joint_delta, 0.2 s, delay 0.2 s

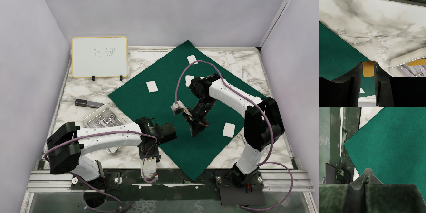R joints 30 102 76 -82 -42 -69, 166 -107 113, -53 48 -70, 84 18 -51, 0. L joints -70 84 59 -64 -1 103, 123 84 80, 0 1 -100, -14 99 1, 22. Camera -172 45 946, 49 -1 -87, -1 -100 1

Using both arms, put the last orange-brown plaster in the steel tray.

L744449472474498453496
